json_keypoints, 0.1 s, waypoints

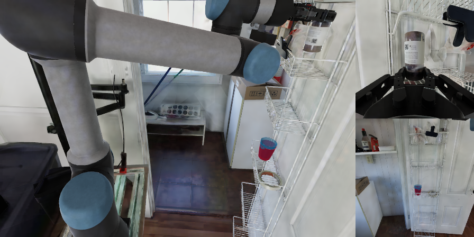R 600 249 593, 99 8 -10, -8 100 -1, 42. Camera 204 -310 635, 4 85 -53, 100 -4 1
{"arm": {"points": [480.8, 240.0, 606.0, 602.2, 218.5, 593.6, 597.4, 279.9, 593.3]}}

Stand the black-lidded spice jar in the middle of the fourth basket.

{"arm": {"points": [422.6, 242.4, 604.9, 543.2, 231.5, 593.0, 540.1, 271.7, 592.8]}}
